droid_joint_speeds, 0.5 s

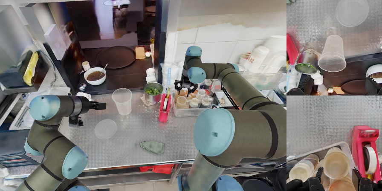R joints 82 -82 98 -106 -90 13, 545 -251 226, -1 1 -100, 35 94 0, 50. L joints 52 -134 131 -127 -79 -17, 383 248 375, 62 -23 -75, 29 96 -5, 87. Camera -93 33 951, 66 -2 -75, -6 -100 -2

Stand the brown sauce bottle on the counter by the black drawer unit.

[0.00, 0.05, 0.12, -0.17, 0.00, 0.00, 0.00, 0.00, 0.00, 0.00, 0.00, 0.00, 0.00, 0.00]
